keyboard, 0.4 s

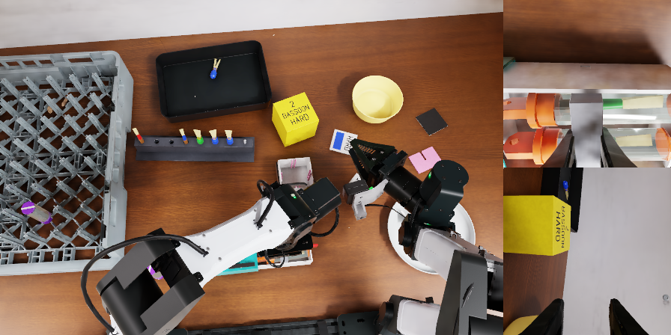R 198 765 335, -64 18 75, -11 -98 14, 30. L 51 861 160, 2 100 -3, 99 -1 15, 16. Camera 915, -1 93 36, 100 1 0

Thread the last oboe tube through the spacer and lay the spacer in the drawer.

R> x1 L> f1 x16
